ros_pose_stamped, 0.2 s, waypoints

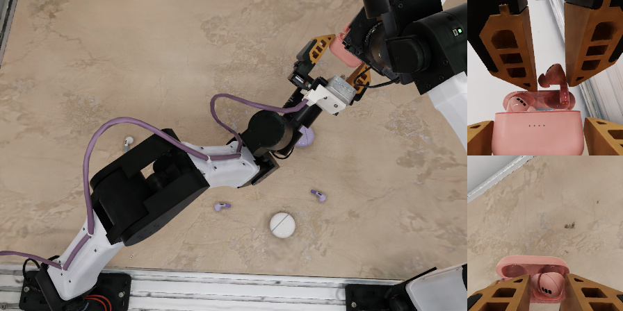R 386 -184 278, 59 -10 -80, -47 -85 -25, 22. L 386 -156 241, 71 -57 41, -48 -82 -31, 60. Camera 18 16 802, 31 0 -95, 4 -100 1
right_pose: {position: {x: 0.3857, y: -0.1837, z: 0.2783}, orientation: {x: -0.908, y: 0.274, z: -0.315, w: 0.040}}
right_gripper: {position: 0.0223}
left_pose: {position: {x: 0.3862, y: -0.1562, z: 0.2410}, orientation: {x: 0.474, y: -0.263, z: 0.829, w: 0.137}}
left_gripper: {position: 0.0603}

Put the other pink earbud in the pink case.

right_pose: {position: {x: 0.3838, y: -0.1808, z: 0.2746}, orientation: {x: -0.906, y: 0.276, z: -0.320, w: 0.044}}
right_gripper: {position: 0.0184}
left_pose: {position: {x: 0.3862, y: -0.1561, z: 0.2411}, orientation: {x: 0.474, y: -0.263, z: 0.829, w: 0.137}}
left_gripper: {position: 0.0538}
